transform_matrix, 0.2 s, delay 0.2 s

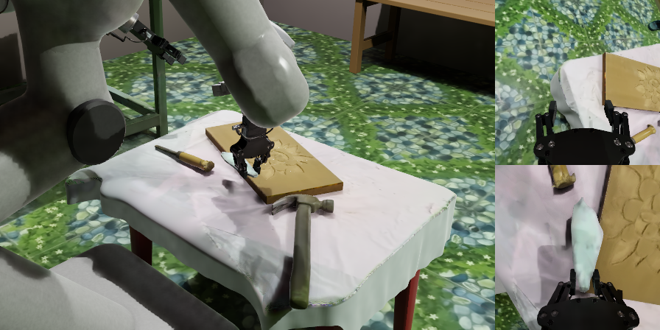R 349 -67 59, 4 14 -99, 98 -21 1, 24. L 484 342 161, 61 -40 -69, -24 -92 31, 69. Camera -418 -835 657, 62 62 -48, 71 -70 1
right matrix: 0.209 0.977 0.044 0.349 0.967 -0.214 0.141 -0.067 0.147 0.013 -0.989 0.059; gripper: 0.024
left matrix: 0.754 -0.244 0.610 0.484 0.023 -0.918 -0.397 0.342 0.657 0.313 -0.686 0.161; gripper: 0.069

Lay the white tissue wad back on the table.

right matrix: 0.112 0.994 0.019 0.317 0.983 -0.114 0.141 -0.077 0.142 0.003 -0.990 0.039; gripper: 0.017
left matrix: 0.753 -0.243 0.611 0.484 0.025 -0.918 -0.395 0.342 0.657 0.313 -0.686 0.161
